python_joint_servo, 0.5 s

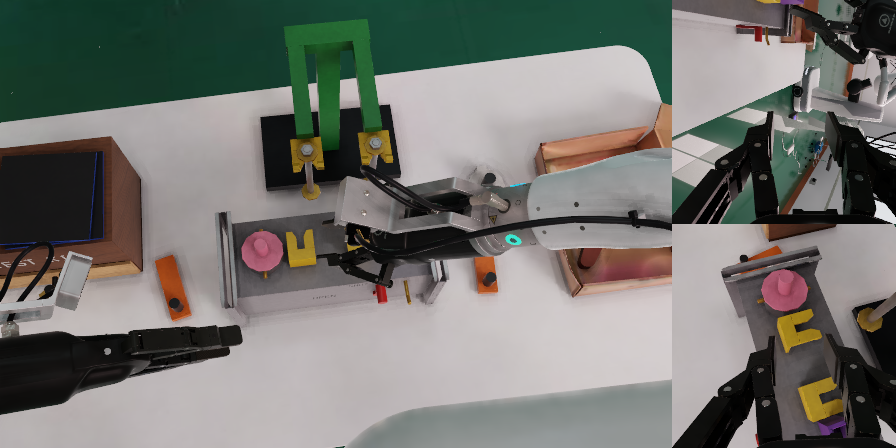R joints 89 -67 -40 63 -100 -77 33, 508 14 217, 20 64 -74, 97 -23 7, 39. L joints -84 34 63 -42 39 89 -73, 383 137 275, 15 -88 -44, 8 -43 90, 43. Camera 253 27 980, 34 -3 -94, -8 -100 0
right.servo_j([1.549, -1.167, -0.697, 1.101, -1.744, -1.335, 0.576])
right.gripper.move(0.039)
left.servo_j([-1.472, 0.595, 1.094, -0.741, 0.680, 1.549, -1.272])
left.gripper.move(0.043)

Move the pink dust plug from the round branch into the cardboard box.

right.servo_j([1.577, -1.283, -0.765, 0.914, -1.685, -1.240, 0.541])
right.gripper.move(0.038)
left.servo_j([-1.489, 0.590, 1.131, -0.745, 0.656, 1.537, -1.269])
